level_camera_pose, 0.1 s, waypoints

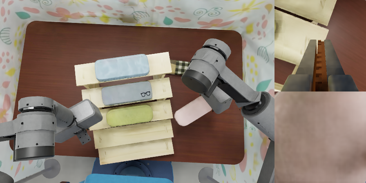R 233 705 93, 23 94 -24, 47 -32 -82, 60. L -158 671 6, 7 99 -12, -87 0 -49, 0. Camera 940, 0 98 17, 100 0 0
R558676273523594476547468418060 L460668251507599488413500451000

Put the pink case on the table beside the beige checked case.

R564686300513599493538488408054 L459667253507599488413500451000
